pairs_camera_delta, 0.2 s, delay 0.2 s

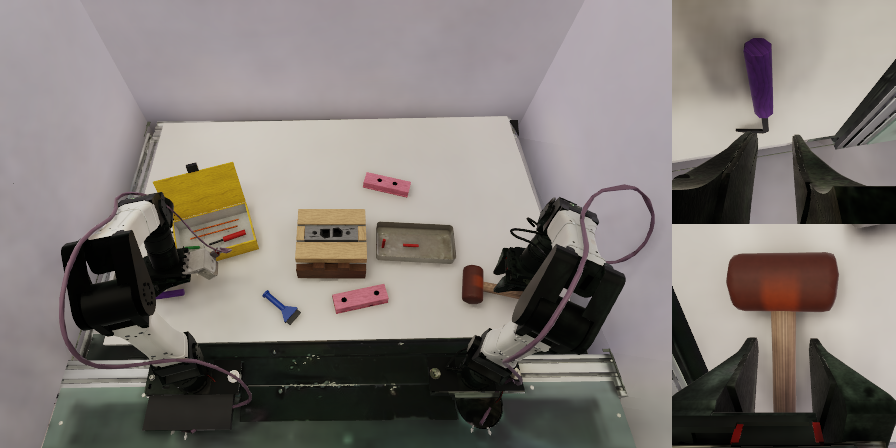R 386 130 945, -2 59 81, 20 -79 58, 45. L -420 149 954, -8 71 70, 17 70 -70, 28. Camera 944, 0 -52 -85

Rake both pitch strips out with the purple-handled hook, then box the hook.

R: position x=+0 y=+0 z=+0 grip=+1 | L: position x=-1 y=+9 z=+16 rotation rx=+0.7 ry=+0.2 rz=+0.9 grip=+1
